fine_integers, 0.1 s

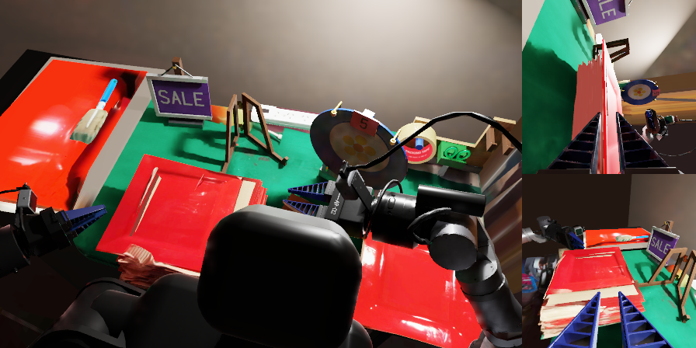R 311 -2 202, 14 98 -17, 99 -14 0, 25. L 240 388 107, 78 -62 -12, -1 -21 98, 22. Camera -76 -40 843, 55 13 -83, 24 -97 0
31131,-172,20232,-14465,-12615,-12143,2526,23975,38798,10683,16463,6215,7930,2153

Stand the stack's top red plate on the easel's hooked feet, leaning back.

31137,-170,20248,-14483,-12635,-12133,2446,23407,38547,10275,16502,6221,7868,2232
